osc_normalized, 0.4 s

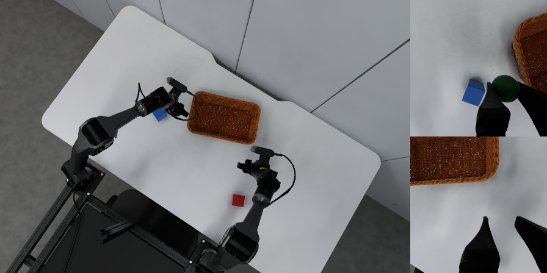R 402 -251 100, 24 27 -93, 34 -93 -18, 49. L 432 151 104, 16 1 -99, 0 -100 -1, 43. Camera 211 -145 1432, 14 9 -99, 54 -84 0

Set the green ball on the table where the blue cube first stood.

[0.294, 0.075, 0.023, 0.106, -0.029, -0.020, 0.03, -0.193, -0.288, 0.001, 0.000, 0.000, 0.000, 1.00]
